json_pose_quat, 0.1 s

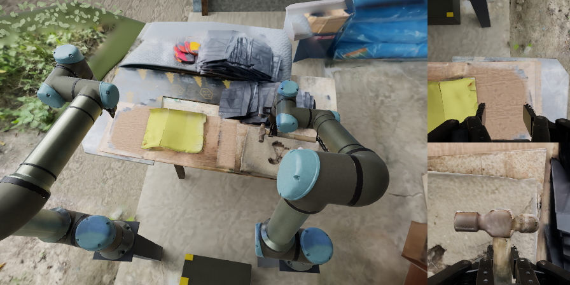R 521 -291 98, -1 0 -100, 99 -14 -1, 23. L 466 450 275, 0 1 -100, 11 99 1, 52. Camera -106 -37 1087, 49 2 -87, 5 -100 0
{"right": {"position": [0.521, -0.291, 0.098], "rotation": [0.005, -0.755, -0.655, 0.003], "gripper": 0.023}, "left": {"position": [0.466, 0.450, 0.275], "rotation": [0.000, 0.058, 0.998, 0.003], "gripper": 0.052}}

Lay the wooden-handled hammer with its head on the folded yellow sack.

{"right": {"position": [0.525, -0.251, 0.117], "rotation": [0.006, -0.825, -0.566, 0.009], "gripper": 0.000}, "left": {"position": [0.466, 0.451, 0.275], "rotation": [0.001, 0.058, 0.998, 0.003], "gripper": 0.053}}
